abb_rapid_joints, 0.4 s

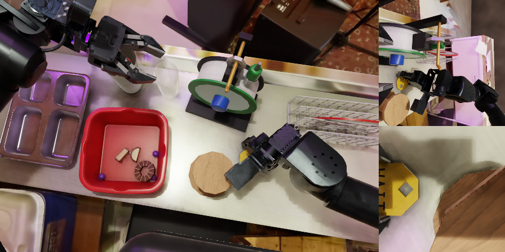R joints -39 -50 81 -118 40 20 77, 311 -149 6, 1 -1 -100, 66 76 0, 66. L joints -28 53 -22 -112 36 29 -74, 410 137 296, -9 -90 -43, -99 10 0, 51. Camera 183 25 802, 22 4 -97, 17 -99 0
T_ROB_R: MoveAbsJ [-39.1,-49.6,80.9,-117.8,39.8,20.3,76.8], vmax, fine, tool0;
T_ROB_R: g_MoveTo 66.1;
T_ROB_L: MoveAbsJ [-28.3,53.1,-22.4,-111.7,35.8,29.0,-74.4], vmax, fine, tool0;
T_ROB_L: g_MoveTo 51.4;

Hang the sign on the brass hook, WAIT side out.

T_ROB_R: MoveAbsJ [-39.8,-55.1,76.2,-126.0,34.3,21.6,77.6], vmax, fine, tool0;
T_ROB_R: g_MoveTo 59.8;
T_ROB_L: g_MoveTo 52.4;
